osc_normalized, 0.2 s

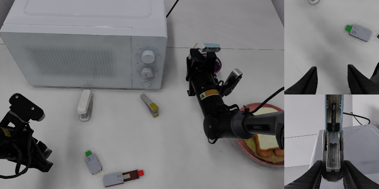R 489 -147 189, 98 19 -1, -3 14 -99, 27. L 222 235 156, 29 -19 -94, -55 -83 0, 39. Camera 5 6 708, 56 -1 -83, 1 -100 2

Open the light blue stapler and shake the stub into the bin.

[-0.142, 0.079, -0.026, -0.406, -0.060, 0.230, 0.73, 0.000, 0.000, 0.000, 0.000, 0.000, 0.000, 0.20]
